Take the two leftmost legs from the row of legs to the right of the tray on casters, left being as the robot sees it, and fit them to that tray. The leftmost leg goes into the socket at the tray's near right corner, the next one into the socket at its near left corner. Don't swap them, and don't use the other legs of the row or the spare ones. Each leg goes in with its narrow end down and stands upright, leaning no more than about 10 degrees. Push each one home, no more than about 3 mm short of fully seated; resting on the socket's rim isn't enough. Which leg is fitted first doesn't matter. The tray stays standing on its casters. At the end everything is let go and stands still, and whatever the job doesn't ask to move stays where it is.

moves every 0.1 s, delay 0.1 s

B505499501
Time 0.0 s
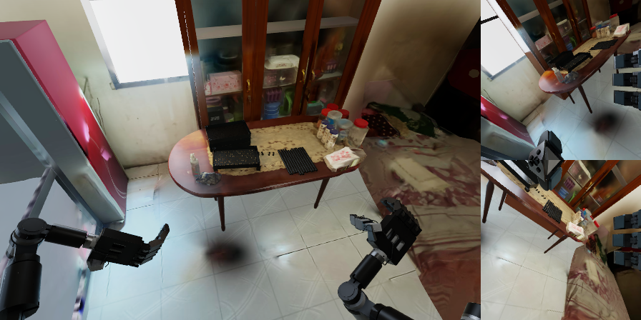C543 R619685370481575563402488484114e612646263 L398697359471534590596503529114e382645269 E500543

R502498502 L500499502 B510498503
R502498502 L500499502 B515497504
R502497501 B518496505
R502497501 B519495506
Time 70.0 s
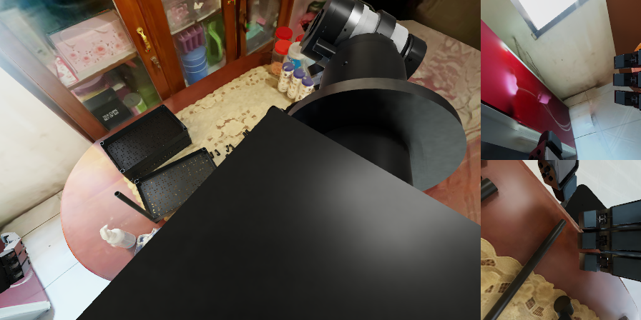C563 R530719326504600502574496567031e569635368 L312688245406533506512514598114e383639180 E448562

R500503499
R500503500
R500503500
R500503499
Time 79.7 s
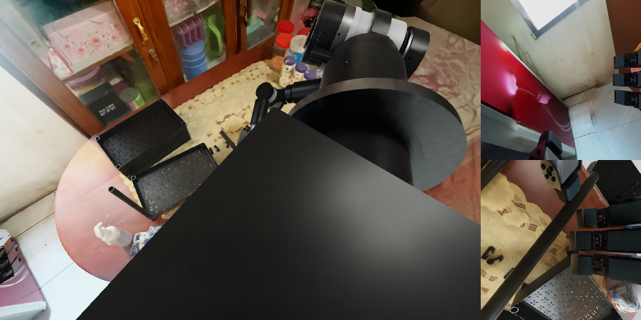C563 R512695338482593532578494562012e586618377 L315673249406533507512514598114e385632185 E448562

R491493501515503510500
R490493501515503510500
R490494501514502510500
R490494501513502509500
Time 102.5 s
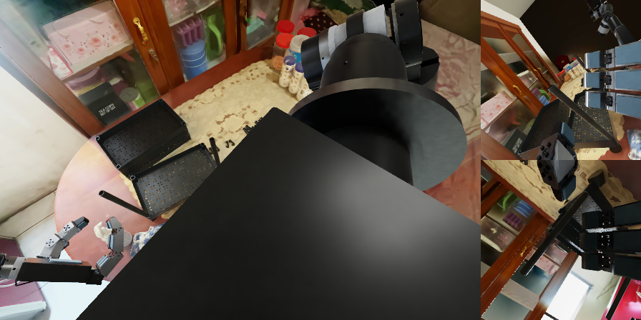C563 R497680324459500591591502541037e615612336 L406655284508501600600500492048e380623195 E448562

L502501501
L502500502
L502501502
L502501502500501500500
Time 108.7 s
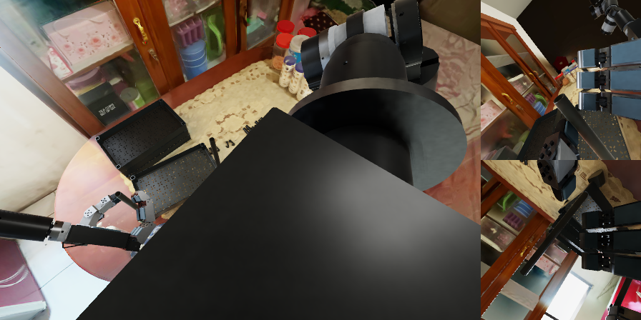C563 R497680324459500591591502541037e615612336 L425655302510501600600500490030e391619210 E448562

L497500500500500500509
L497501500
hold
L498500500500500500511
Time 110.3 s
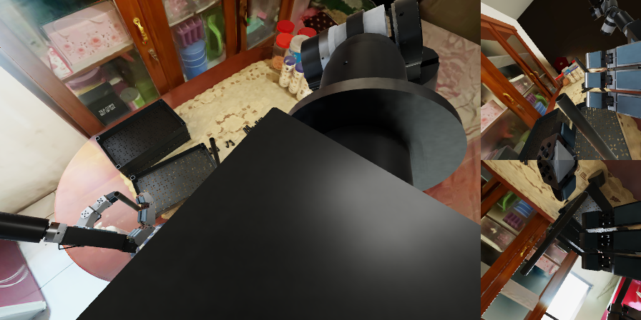C563 R497680324459500591591502541037e615612336 L423654301510500599599500490049e390620209 E448562

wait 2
L500500494
L500500489
L499500487
L499499486
L499499487
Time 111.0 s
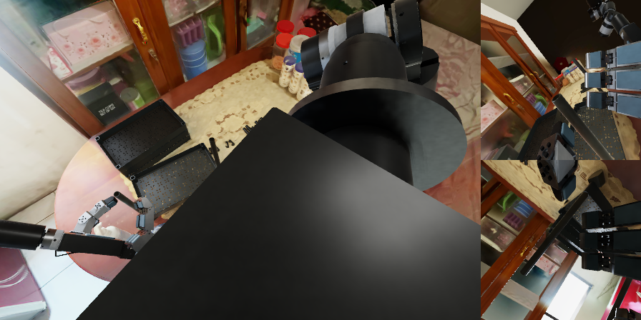C563 R497680324459500591591502541037e615612336 L423654296510500599599500490049e389622205 E448562

L498500487
L498499487
L498499487
L498499489
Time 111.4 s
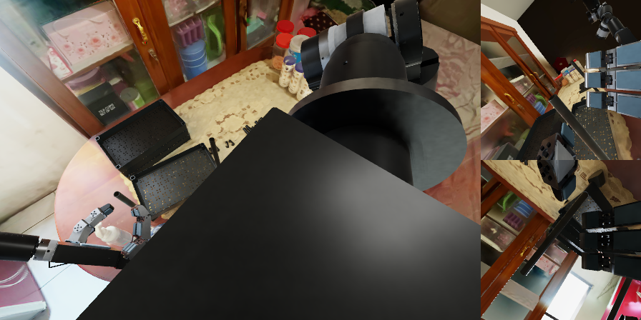C563 R497680324459500591591502541037e615612336 L422653291510500599599500490049e388624201 E448562

L499499490
L499499494
L499500495
L499499494
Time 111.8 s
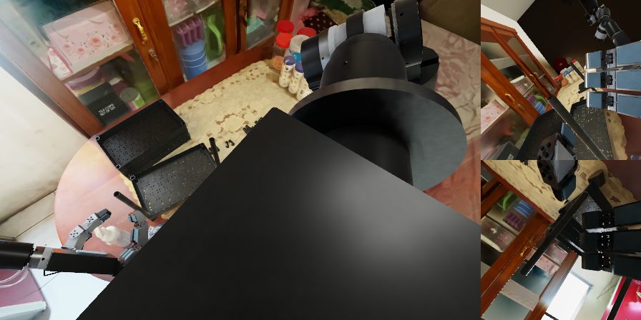C563 R497680324459500591591502541037e615612336 L422652288510500599599500490049e387626198 E448562

L498499493
L498499493
L499500494
L499500495
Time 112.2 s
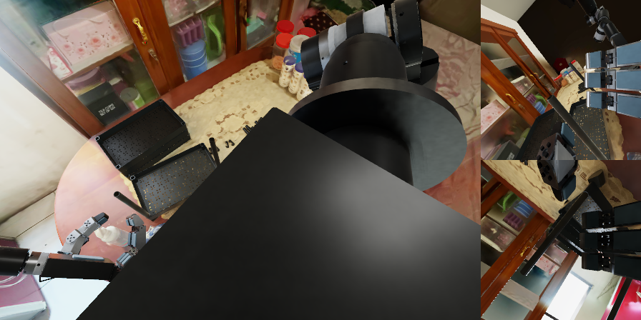C563 R497680324459500591591502541037e615612336 L421652285510500599599500490049e387626196 E448562

L499500495
L499500496
L499499496
L499499497
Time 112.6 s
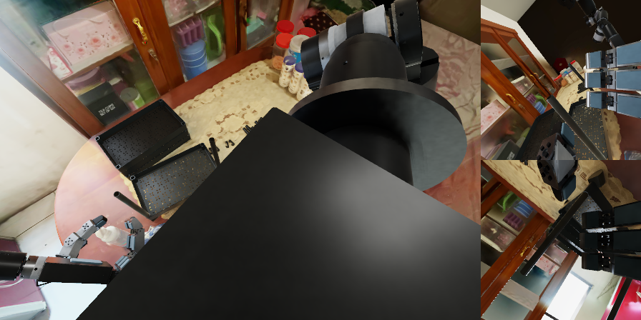C563 R497680324459500591591502541037e615612336 L421651283510500599599500490049e387627195 E448562

L500500497
L500500497
L499500497
L499500498
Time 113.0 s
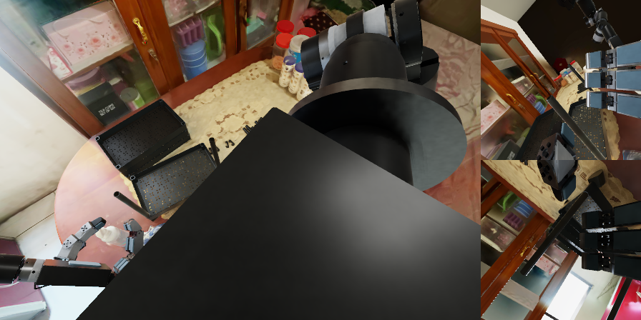C563 R497680324459500591591502541037e615612336 L420651282510500599599500490049e386627194 E448562

L500501498
L500500498
L499500497
L499500497
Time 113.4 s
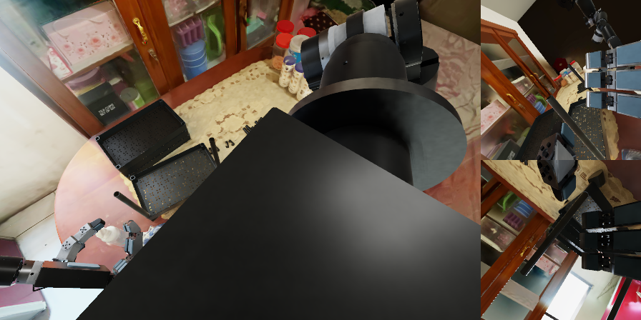C563 R497680324459500591591502541037e615612336 L420651281510500599599500490049e386628193 E448562

L500500498
L500500498
L499500498
L499500498
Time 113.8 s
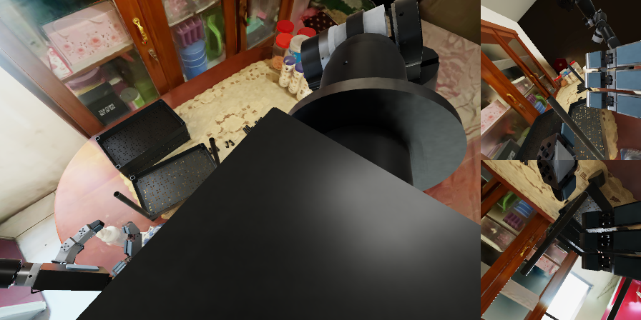C563 R497680324459500591591502541037e615612336 L420651280510500599599500490049e386628193 E448562

hold
hold
hold
hold
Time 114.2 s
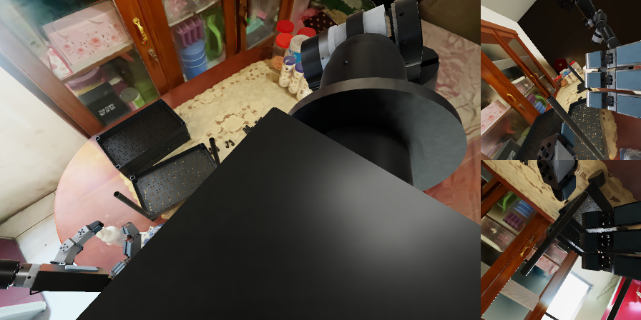C563 R497680324459500591591502541037e615612336 L420650280510500599599500490049e386628192 E448562

hold
hold
hold
hold
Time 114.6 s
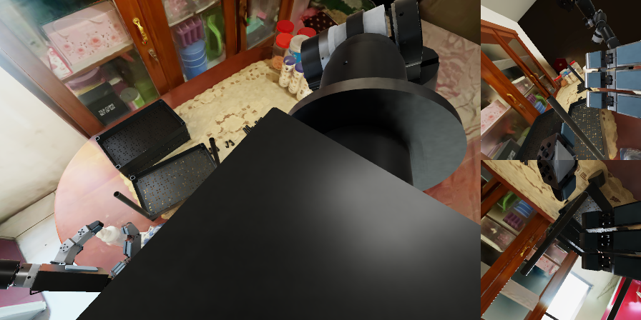C563 R497680324459500591591502541037e615612336 L420650280510500599599500490049e386628192 E448562

hold
hold
hold
hold
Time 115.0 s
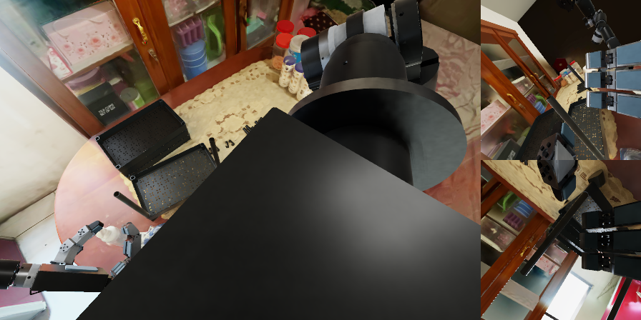C563 R497680324459500591591502541037e615612336 L420650280510500599599500490049e386628192 E448562

hold
hold
hold
hold
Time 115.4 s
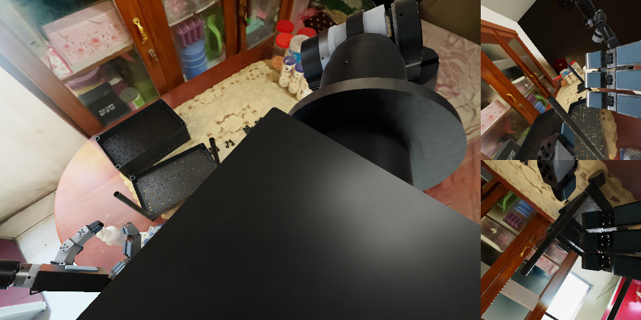C563 R497680324459500591591502541037e615612336 L420650280510500599599500490049e386628192 E448562

done
